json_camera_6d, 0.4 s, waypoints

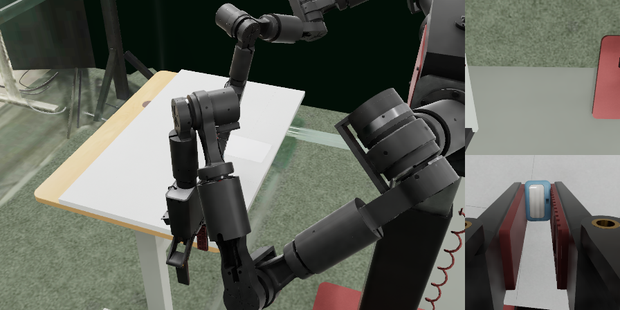R -32 -20 1381, -20 75 63, 20 -60 77, 13. L -79 227 1006, 1 82 58, 35 -54 76, 86. Camera 915, 0 -79 -61
{"right": {"position": [-0.032, -0.020, 1.381], "rotation": [-0.959, -0.280, 0.035, 0.203, -0.599, 0.774], "gripper": 0.013}, "left": {"position": [-0.079, 0.227, 1.006], "rotation": [-0.938, -0.189, 0.290, 0.346, -0.545, 0.764], "gripper": 0.086}}

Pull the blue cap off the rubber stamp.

{"right": {"position": [-0.033, -0.021, 1.380], "rotation": [-0.962, -0.271, 0.022, 0.186, -0.601, 0.777], "gripper": 0.009}, "left": {"position": [-0.065, 0.199, 1.098], "rotation": [-0.773, -0.409, 0.486, 0.625, -0.623, 0.471], "gripper": 0.086}}
